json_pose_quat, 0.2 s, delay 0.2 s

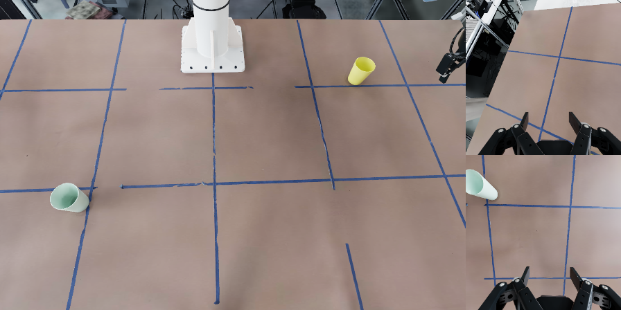R 417 -681 210, -11 -5 -99, 0 -100 5, 88. L 346 766 210, 19 28 -94, 25 -94 -23, 88. Camera 864 6 806, -41 6 -91, 6 100 4
{"right": {"position": [0.417, -0.681, 0.210], "rotation": [0.025, 0.998, -0.002, -0.056], "gripper": 0.088}, "left": {"position": [0.346, 0.766, 0.210], "rotation": [0.132, -0.978, -0.115, -0.110], "gripper": 0.088}}

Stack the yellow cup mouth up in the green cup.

{"right": {"position": [0.429, -0.554, 0.214], "rotation": [0.012, 0.996, -0.051, -0.070]}, "left": {"position": [0.257, 0.649, 0.179], "rotation": [0.203, -0.903, -0.288, -0.247]}}
